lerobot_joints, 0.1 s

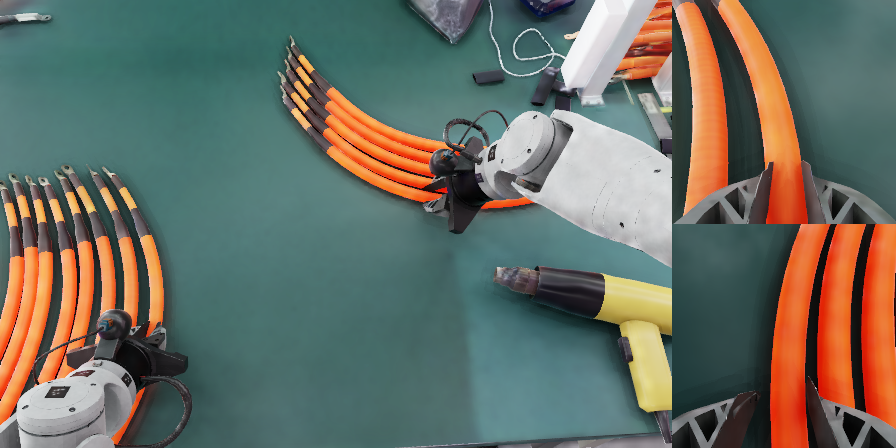R joints -8 -65 -37 -47 63 3 33, 604 -145 19, 33 41 -85, 93 -31 21, 30. L joints 105 -30 -67 -114 -66 22 28, 408 272 19, 70 -7 -71, -11 -99 0, 17. Camera 106 30 804, 50 -3 -86, -6 -100 0
{"right_j1.pos": -8.3, "right_j2.pos": -64.7, "right_j3.pos": -37.2, "right_j4.pos": -46.6, "right_j5.pos": 62.7, "right_j6.pos": 3.4, "right_j7.pos": 33.2, "right_grip.pos": 37, "left_j1.pos": 104.9, "left_j2.pos": -30.3, "left_j3.pos": -67.2, "left_j4.pos": -113.9, "left_j5.pos": -65.6, "left_j6.pos": 21.6, "left_j7.pos": 28.0, "left_grip.pos": 21}

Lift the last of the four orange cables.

{"right_j1.pos": -7.4, "right_j2.pos": -63.0, "right_j3.pos": -37.3, "right_j4.pos": -50.6, "right_j5.pos": 62.6, "right_j6.pos": 4.3, "right_j7.pos": 31.2, "right_grip.pos": 37, "left_j1.pos": 104.6, "left_j2.pos": -30.9, "left_j3.pos": -66.6, "left_j4.pos": -113.1, "left_j5.pos": -65.0, "left_j6.pos": 21.3, "left_j7.pos": 27.5, "left_grip.pos": 0}
